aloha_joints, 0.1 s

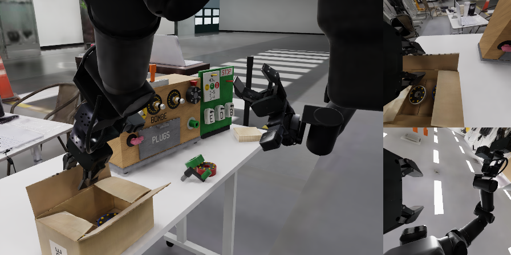R joints -8 -23 85 -91 97 71 -54, 225 40 359, 42 46 78, -89 1 46, 79. L joints -80 74 -118 -104 10 30 -9, 463 409 153, 57 2 -82, -82 -4 -57, 47. Camera -128 780 500, 55 -76 -33, -81 -58 0
[-1.394, 1.293, -2.058, -1.820, 0.173, 0.527, -0.157, 0.44, -0.147, -0.393, 1.487, -1.580, 1.690, 1.235, -0.944, 0.74]

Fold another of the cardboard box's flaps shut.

[-1.383, 1.335, -2.077, -1.882, 0.158, 0.551, -0.128, 0.45, -0.147, -0.393, 1.487, -1.580, 1.690, 1.235, -0.944, 0.75]
